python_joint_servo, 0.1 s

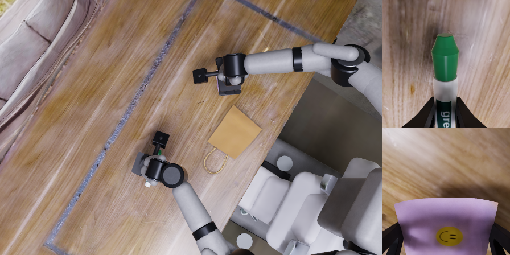R joints -56 25 -60 -68 50 74 -13, 486 -176 53, 0 0 -100, 58 -81 0, 74. L joints -43 27 -45 -77 -31 41 -78, 548 187 54, 0 0 -100, -98 -19 -1, 18. Camera 435 149 1375, 6 -10 -99, -87 -50 0
right.servo_j([-0.975, 0.438, -1.040, -1.193, 0.875, 1.286, -0.232])
right.gripper.move(0.074)
left.servo_j([-0.756, 0.470, -0.788, -1.342, -0.545, 0.710, -1.367])
left.gripper.move(0.018)

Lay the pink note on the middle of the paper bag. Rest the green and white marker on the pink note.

right.servo_j([-0.999, 0.447, -1.113, -1.231, 0.909, 1.255, -0.228])
right.gripper.move(0.070)
left.servo_j([-0.755, 0.476, -0.794, -1.353, -0.543, 0.713, -1.367])
left.gripper.move(0.014)
